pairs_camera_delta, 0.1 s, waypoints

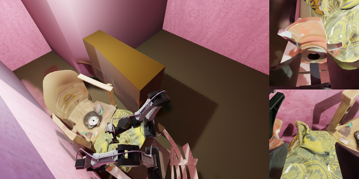R -195 354 970, -88 47 2, -39 -76 53, 87. L -203 521 938, 1 48 88, 4 -88 48, 49. Camera 1327, 0 -58 -82

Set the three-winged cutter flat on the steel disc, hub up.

R: position x=+4 y=+27 z=-16 rotation rx=-0.7 ry=+1.5 rz=+1.5 grip=+1 | L: position x=-38 y=-69 z=-5 rotation rx=-5.0 ry=-10.0 rz=-12.7 grip=-29
